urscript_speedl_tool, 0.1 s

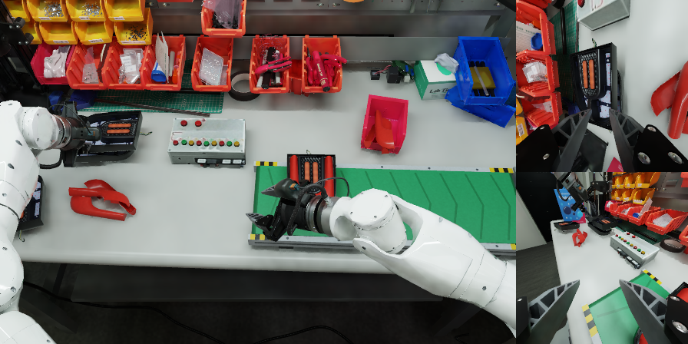R -27 830 473, -73 52 44, 52 1 85, 60. L -450 841 681, 2 82 56, -5 57 -82, 25. Camera 965, -3 83 56, 100 4 0

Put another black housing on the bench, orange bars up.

speedl(in_tool([0.000, 0.000, 0.000, 0.00, 0.00, 0.00]), a=5) # right
rq_move(67) # right
speedl(in_tool([0.038, 0.069, -0.015, -0.22, 0.01, 0.06]), a=5) # left
rq_move(173) # left
